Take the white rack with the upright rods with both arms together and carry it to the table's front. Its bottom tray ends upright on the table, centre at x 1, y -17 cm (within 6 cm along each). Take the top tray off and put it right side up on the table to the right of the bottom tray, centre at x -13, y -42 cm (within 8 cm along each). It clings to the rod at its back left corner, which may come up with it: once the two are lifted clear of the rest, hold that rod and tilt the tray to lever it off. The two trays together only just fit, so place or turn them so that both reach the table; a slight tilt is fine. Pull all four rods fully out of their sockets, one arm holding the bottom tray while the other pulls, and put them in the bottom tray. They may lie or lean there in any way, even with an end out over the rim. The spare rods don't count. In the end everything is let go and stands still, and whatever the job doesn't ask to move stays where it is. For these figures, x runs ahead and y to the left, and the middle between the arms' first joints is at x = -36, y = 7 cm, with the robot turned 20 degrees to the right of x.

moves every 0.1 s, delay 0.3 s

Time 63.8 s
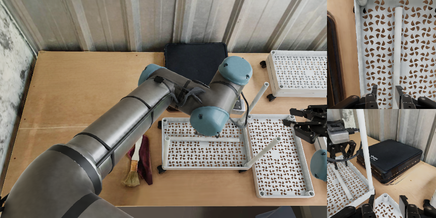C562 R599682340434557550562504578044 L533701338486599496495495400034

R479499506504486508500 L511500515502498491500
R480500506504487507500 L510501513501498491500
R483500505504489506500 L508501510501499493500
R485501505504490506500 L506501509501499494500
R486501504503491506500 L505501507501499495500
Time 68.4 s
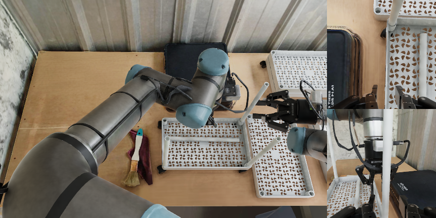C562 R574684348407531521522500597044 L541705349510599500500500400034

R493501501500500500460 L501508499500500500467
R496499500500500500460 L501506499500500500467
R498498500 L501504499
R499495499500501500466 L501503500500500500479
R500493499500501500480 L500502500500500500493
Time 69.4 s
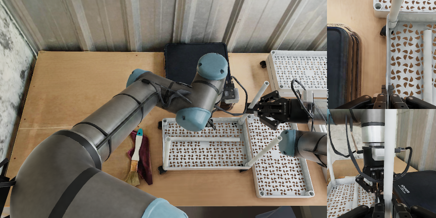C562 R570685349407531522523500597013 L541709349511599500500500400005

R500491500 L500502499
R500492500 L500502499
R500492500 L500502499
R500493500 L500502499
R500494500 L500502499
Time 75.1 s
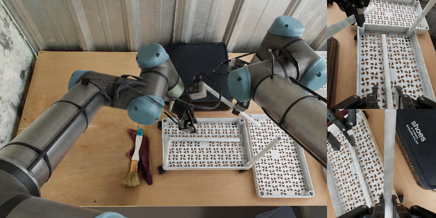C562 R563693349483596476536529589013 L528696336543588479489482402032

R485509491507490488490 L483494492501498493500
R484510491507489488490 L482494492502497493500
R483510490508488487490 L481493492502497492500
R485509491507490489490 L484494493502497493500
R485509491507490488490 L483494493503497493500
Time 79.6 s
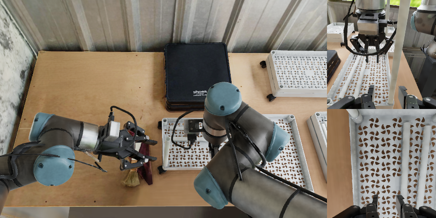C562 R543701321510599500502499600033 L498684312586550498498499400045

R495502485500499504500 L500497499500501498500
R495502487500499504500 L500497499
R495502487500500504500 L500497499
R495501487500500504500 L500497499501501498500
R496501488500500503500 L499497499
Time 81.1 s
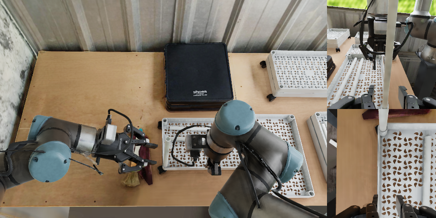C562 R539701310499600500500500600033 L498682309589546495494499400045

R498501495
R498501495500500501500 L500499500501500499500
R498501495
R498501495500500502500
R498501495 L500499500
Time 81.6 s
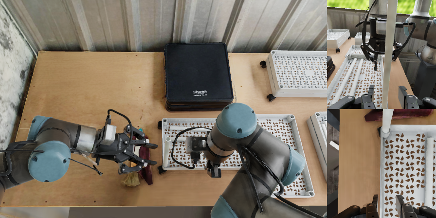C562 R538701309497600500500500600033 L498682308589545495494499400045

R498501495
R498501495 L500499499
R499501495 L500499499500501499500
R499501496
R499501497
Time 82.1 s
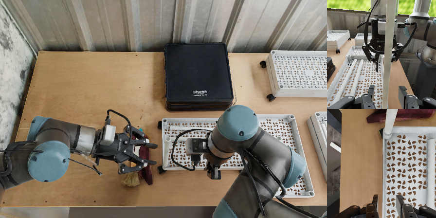C562 R538701308496600500500500600033 L498682308589544495494500400045

R500501498
hold
hold
hold
hold
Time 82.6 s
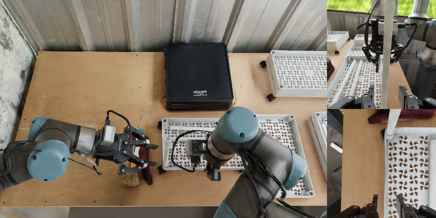C562 R537701307495600500500500600033 L498682308590543494493500400045

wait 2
R499505500 L505503500
R499509500 L511506499
R499514500 L516508499
R500517500 L520510497
R500518500 L521510497
R500518500 L521510497
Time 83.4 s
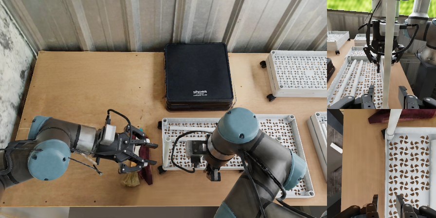C562 R537702307495600500500500600033 L499682308590544494493500400045

R500517500 L520510497
R500516500 L519509498
R500513500 L516508498
R500510500500500500467 L512505498500500500460
R500507500500500500467 L508502498500500500460
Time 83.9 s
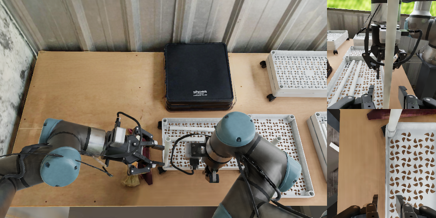C562 R537707307495600500500500600033 L504685308590544494493500400045

R500505500499500500467 L505499498500500500460
R500503500 L503498498
R500502500499500500477 L502495498499500500468
R500501500500500500491 L501492499500500500482
L501491499499500500487
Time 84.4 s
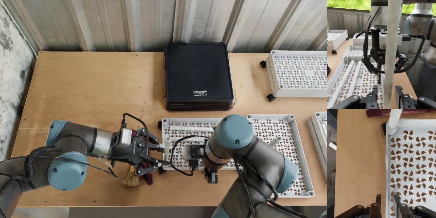C562 R537710307495600500500500600016 L508686308590544494494500400025

L501489500500500500487
L501489500500500500487
L501491499
L501491499
L501492499
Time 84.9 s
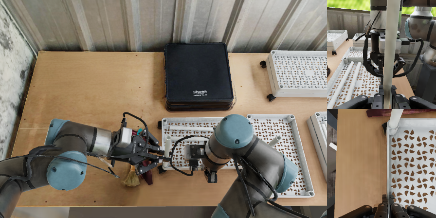C562 R537710307495600500500500600004 L508684308590544494494500400013

L501493499
L501494499
L501494499
L501495499
L501495500
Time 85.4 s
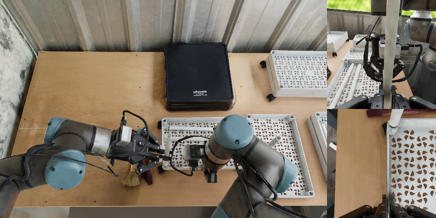C562 R537710307495600500500500600004 L508682308589544494494500400013

L501495500
L501495500
L501495499
L501495499
L501495499
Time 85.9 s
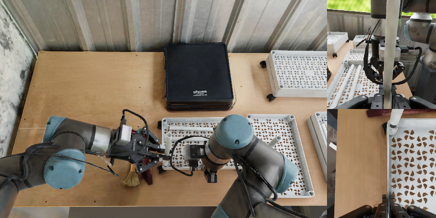C562 R537710307495600500500500600004 L508680308589544494494500400013

L500495499
L500495500
L500496500
L500497500
hold
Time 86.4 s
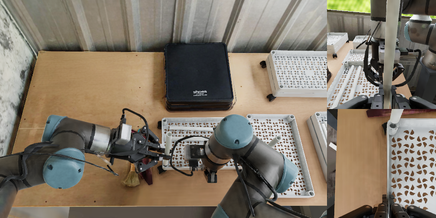C562 R537710307495600500500500600004 L508679308589544494494500400013

hold
hold
hold
hold
hold
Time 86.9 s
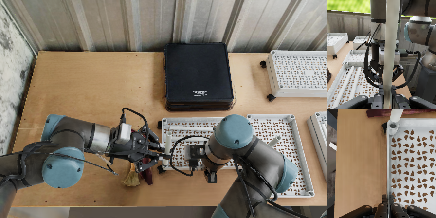C562 R537710307495600500500500600004 L508678308590544494494500400013

R501501500500500500528 L499502505494497504490
R501501500500500500528 L498504511488495508490
R501501500500500500528 L498506516483493514490
R501500500500500500528 L498508519479492518490
R500494501500500500519 L500510520479492523490
R500488501500500500505 L502512520479492526490
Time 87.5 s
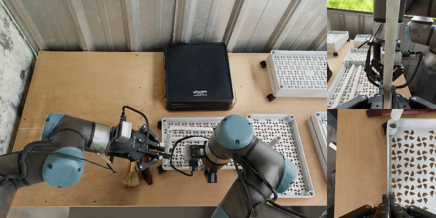C562 R537710307495600500500500600009 L508678309588546494495496400013

R501482500 L505514519482494528490
R501478500 L508515518484495530490
R501481500 L508512514489497524490
R503481498502501501500 L510512512491499524490
R504481497503502502500 L511513511493501525490
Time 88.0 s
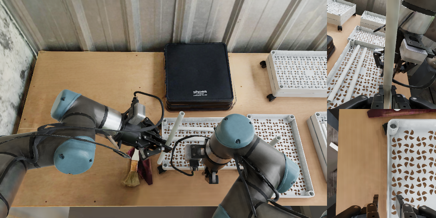C562 R537709306495600500500500600032 L508681314576564488506475403013

R504484497503502502500 L510511508495501521490
R508486493504503503500 L512513507496503522490
R510487491506504504500 L513513506497504523490
R510490490506503503500 L512512505497504521490
R512491489507504504500 L514513505498505522490
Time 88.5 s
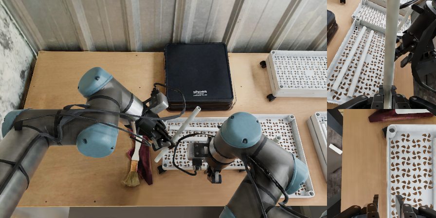C562 R538703306494600502501498600032 L510685318557580482515468406013

R513493487508505504500 L515514505499506523490
R513494488507505504500 L514513504499506521490
R514494487508505505500 L515513503500507522490
R514494487508505505500 L516514503500508523490
R513495488508505505500 L515513502500508522490
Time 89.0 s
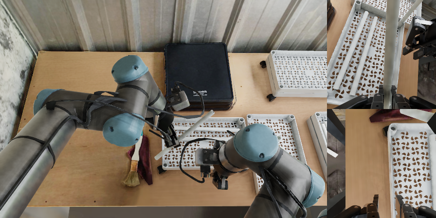C562 R541700302490599509505492600032 L514688319536590478517470406013

R515495488507505506500 L516513502500508522490
R516495488507506506500 L517513502501508523490
R515495489506505506500 L516513502501508521490
R516494489506505507500 L516513502501508522490
R517493490505505507500 L517514502501509523490
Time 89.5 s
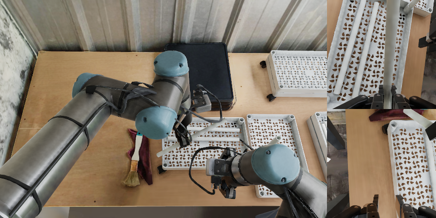C562 R546698299486597517511484598032 L518692320513596476516474405013

R516494491505505507500 L515513502501508521490
R518493492504505507500 L516513502501509522490
R519493493503505508500 L516514502500509522490
R519493494503505508500 L516514502500508522490
R520492494502505509500 L515517502500507520490
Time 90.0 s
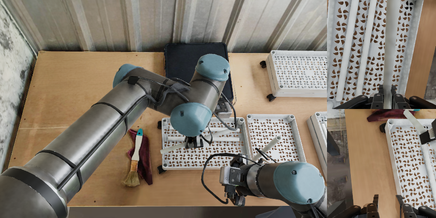C562 R550696295480595524517479596032 L523696321488597477514478403013

R521492495501505509500 L513519501501507518490
R520492496500505509500 L511520501501506515490
R521492497499504509500 L508522501501505511490
R521491498499504510500 L506523500500503508490
R520491499499504510500 L504523500500502505490
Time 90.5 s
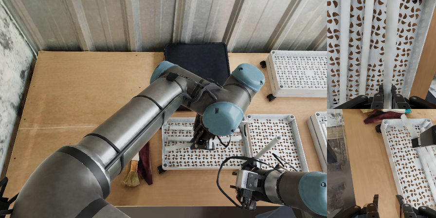C562 R556694293473592528524479595032 L527700322466592479510481402013

R521490500498504511500 L503518500500501503490
R521490500498504511500 L502513500
R518491501498503509500 L502508500
R518492502499503511500 L501505499500500501514
R518491504499503512500 L501503499500500501514
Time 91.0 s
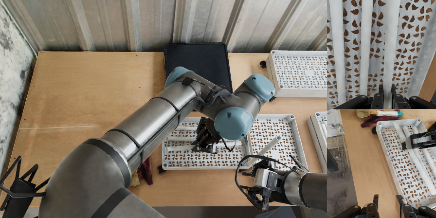C562 R562692293465589528530483594032 L529706322458589481508482402013

R519490505499503514500 L501503499500500501514
R520490506499503515500 L501502499500500500514
R519490507500502516512 L501496499500500499508
R517489509501502516512 L501490498
R516489511502502517512 L502484497500499498500
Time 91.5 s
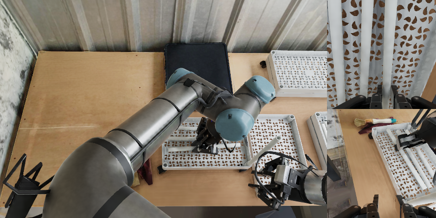C562 R568689293455585528535488593032 L529707322458589481508483402023

R515489511503502516512 L502480497500499497500
R514490512503502517505 L504481493502497493500
R513490513504502517500 L506483490503496489500
R512491514504502517500 L508489485504495484500
R511491514504502517500 L510494482504494481500
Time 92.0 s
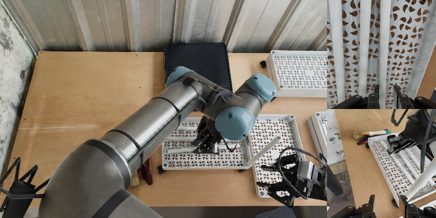C562 R573687296442576529539494592044 L530704321459589481508483402027

R510492513504502516500 L511498481505494480500
R507494510504501511500 L509500485504496484500
R506495509504501510500 L508501486504497484507
R505495509503501509500 L508501487504499484507
R505495509503501509500 L508501487505499484507
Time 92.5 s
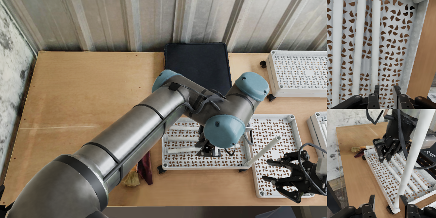C562 R576684299431564533541498591044 L532701317475595483511485402027

R504496508503501508500 L507501488505500485507
R504496508503500508500 L507501488505501485500
R503497507503500507500 L507501489505501486500
R503497507502500506500 L506501490505502486500
R503497506502500506500 L506501490505502487500
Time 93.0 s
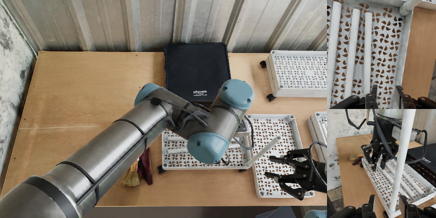C562 R578683301425556536542499591044 L535701314491599487510488401034

R502497506502500505500 L505501491504502488500
R502498505502500504500 L504500493503501491500
R502498505502501504500 L504500494503501491500
R502498504501501503500 L504500494503501492500
R502498504501501503500 L504500494503501492500
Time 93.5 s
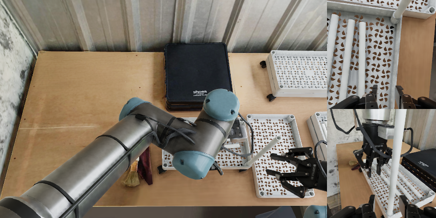C562 R578682303422550537542499591044 L537701311505600492507492401034

R501498504501500503500 L503501494503501492500
R501498504501500503500 L503501494503502493500
R501498504501500503500 L502501495502502493500
R501499504 L502501496502501494500
R501499503 L502500496502501494500
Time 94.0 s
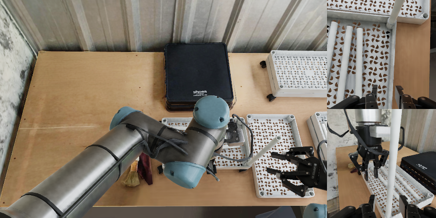C562 R579682304420547538543500590044 L538701309514599495505494400034

R501499503501500502500 L502500496502501495500
R502499503 L502500496502501495500
R502499503501500502500 L502500496502501495500
R502499503501500503500 L502501496502501494500
R501498503 L503501495502501494500
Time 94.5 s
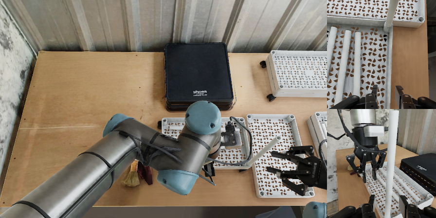C562 R579682304419545538543500590044 L539700308520598497504496400034

R501498504501500503500 L503501495502502494500
R501498504 L503501495502502494500
R501499503 L502500496502501495500
R501499503 L501500497501501497500
R501499502 L500500498
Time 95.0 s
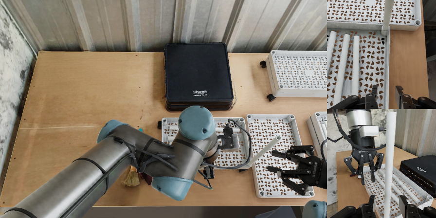C562 R579682305418542538543501590044 L539700307526597499502498400034

R501499502 L500501498
hold
hold
hold
R496502503 L500505499
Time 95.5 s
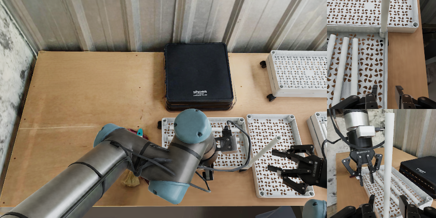C562 R579681306417541539543501590044 L540700306529596500501500400034

R491505505 L501510499
R486507507 L501514499
R482509508 L502518499
R481510508 L502519499
R481510508 L502518499
R481510507 L502517499
R483509507 L502516499
R485508505 L501514499
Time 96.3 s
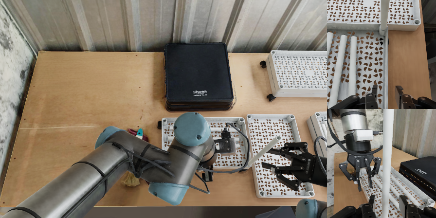C562 R575683308417541539543500590044 L540704306529596500501500400034

R490504503500501500460 L501511499500500500467
R494502502500501500460 L500508499500500500467
R496499500500501500460 L500505499500500500467
R498498500 L500504499
R499495499500500500466 L500503499500500500479
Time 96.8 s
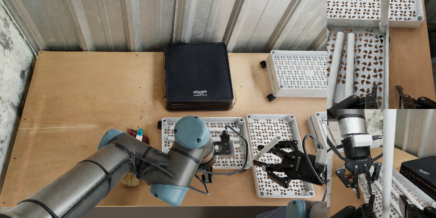C562 R571685310418541539543500590044 L540708306529596500501500400034

R499493499500500500480 L500502499500500500493
R499490499500500500487 L500502499
R499489499501500500487 L500503499
R499489499501500500487 L500503499
R500490500 L500503499
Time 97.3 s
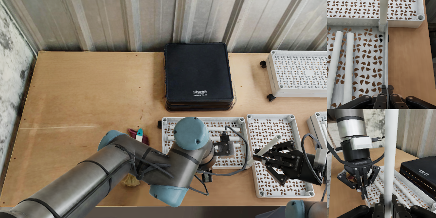C562 R570685310418541539543501590013 L541708307529596501501500400004

R500491500 L500502499
R500492500 L500502499
R500493500 L500502499
R500494500 L500502499
R500494500 L500502499
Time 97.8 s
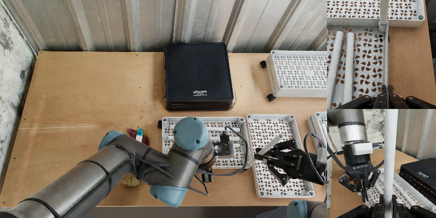C562 R570682310418541540543500590013 L541709307529596501501500400004

R500495500 L500502499
R500495500 L500502499
R500495500 L500502499
R500495500 L500502499
R500495500 L500502499
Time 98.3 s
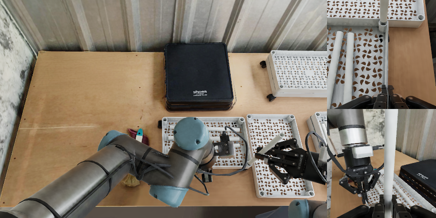C562 R570680310418541540543500590013 L541709307529596501501500400004

R500495500 L500502499
R500495500 L500502499
R500495500 L500502499
R500495500 L500502499
R500496500 L500502499
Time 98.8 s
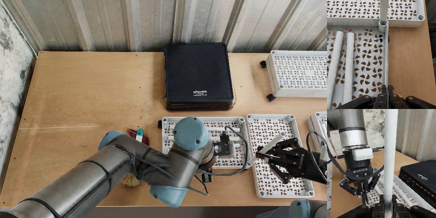C562 R570679310418541540543500590013 L541709307529596501501500400004

R500497500 L500502499
R500498500 L500502499
R500498499 L500502499
R500499499 L500502499
R500499500 L500502499
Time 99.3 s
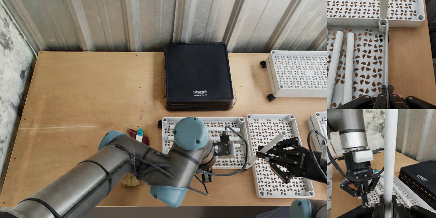C562 R570678310418541540543500590013 L541709307529596501501500400004

R500500500 L500502499
L500502499
L500502499
L500502499
L500502499
L500502499
L500502499
L500502499
R496503502493499495490 L500502499499500500528
R492506505486498491490 L500502499499500500528
R489509508480497485490 L500502499499500500528
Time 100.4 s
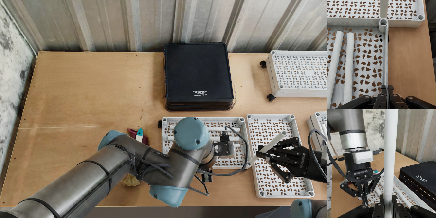C562 R570677310418541540543500590013 L541709307529596501501500400004

R486510509477496482490 L500502499499500500528
R485512508476495479490 L499495500500500500517
R485512508475494477490 L498489500
R484512507476493476490 L497483500
R484513506477493475490 L497478500
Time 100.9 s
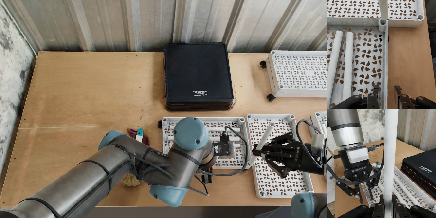C562 R568680313422554531542509590013 L541709306529596500501500400031

R488509504483494480490 L497481500
R488510504485494480490 L495481499502499497500
R488510504486493479490 L493481498503498495500
R490508503489494483490 L494485498502498495500
R489510503489492480490 L490487496503497492500
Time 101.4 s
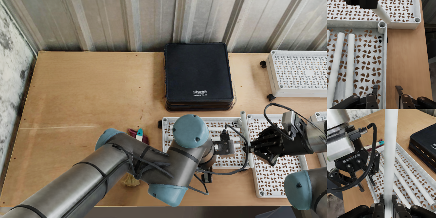C562 R563684315436576511540521589013 L540705306529596500501500400032

R488512503489491478490 L488488495504497490500
R490510502492492482490 L489491496504497491500
R489511502492490480490 L487492495505497489500
R488512502493489478490 L484493494506496488500
R490510501495490482490 L487495495505497490500
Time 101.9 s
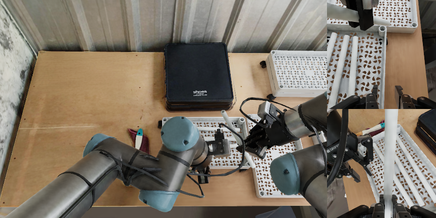C562 R560687316453588496538524589013 L537701305536593503503502400032

R489511501496488479490 L485495495505496489500
R488513500497486478490 L483495494504496489500
R490510500498488482490 L486496495503497491500
R489512499499486480490 L484496495503497491500
R489513499500484479490 L483496495503497491500
